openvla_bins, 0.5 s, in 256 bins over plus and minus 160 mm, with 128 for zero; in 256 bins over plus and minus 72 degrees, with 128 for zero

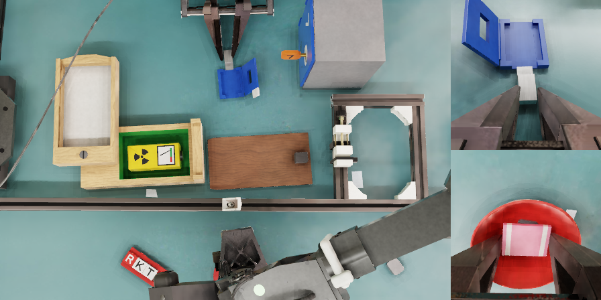R 27 194 750, -1 15 99, -15 -98 15, 39. L 5 -169 834, 2 93 37, -100 2 2, 13. Camera 804, -1 -18 -98

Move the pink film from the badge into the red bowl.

126 124 109 128 128 127 204 128 128 128 128 128 128 0
